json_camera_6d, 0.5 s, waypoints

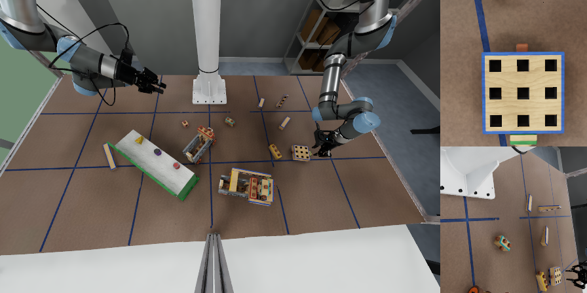R -274 -275 636, 80 18 58, 60 -26 -75, 42. L 577 27 816, -4 42 91, 12 -90 42, 46. Camera 809, 5 -42 -91
{"right": {"position": [-0.274, -0.275, 0.636], "rotation": [-0.021, -0.949, 0.316, 0.605, -0.263, -0.752], "gripper": 0.042}, "left": {"position": [0.577, 0.027, 0.816], "rotation": [-0.992, -0.122, 0.013, 0.116, -0.901, 0.419], "gripper": 0.046}}

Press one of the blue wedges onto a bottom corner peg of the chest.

{"right": {"position": [-0.274, -0.275, 0.637], "rotation": [-0.020, -0.949, 0.315, 0.606, -0.263, -0.751], "gripper": 0.042}, "left": {"position": [0.583, 0.028, 0.817], "rotation": [-0.992, -0.125, 0.012, 0.118, -0.901, 0.418], "gripper": 0.047}}
